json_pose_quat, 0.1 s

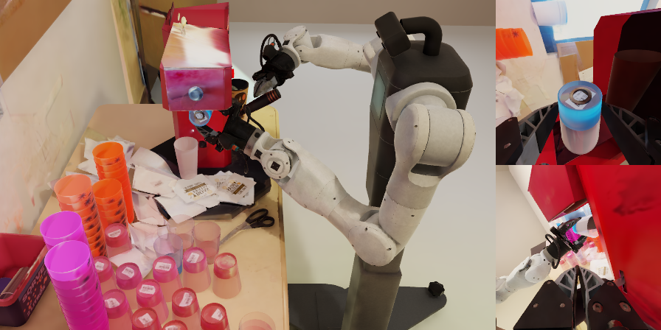R 347 -247 295, 51 82 -24, 74 -57 -35, 0. L 494 -106 323, 87 -38 33, -38 -6 92, 61. Camera 325 980 965, 3 -80 -60, -100 -4 0
{"right": {"position": [0.347, -0.247, 0.295], "rotation": [0.394, -0.749, -0.248, -0.472], "gripper": 0.000}, "left": {"position": [0.494, -0.106, 0.323], "rotation": [0.633, 0.516, 0.265, 0.513], "gripper": 0.061}}

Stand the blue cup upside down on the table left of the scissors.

{"right": {"rotation": [0.393, -0.749, -0.249, -0.472]}, "left": {"position": [0.494, -0.100, 0.321], "rotation": [0.632, 0.517, 0.266, 0.513], "gripper": 0.053}}
